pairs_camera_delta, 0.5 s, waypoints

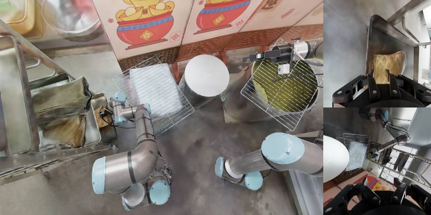R 385 -224 662, -97 8 24, -22 21 -95, 88. L -422 68 1078, -58 42 70, -69 20 -69, 42. Camera 1302, 6 -22 -97

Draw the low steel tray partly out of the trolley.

R: position x=-7 y=+10 z=+0 rotation rx=-6.2 ry=-3.4 rz=-0.6 grip=-1 | L: position x=+13 y=-4 z=+1 rotation rx=+0.2 ry=+0.2 rz=+0.0 grip=+1
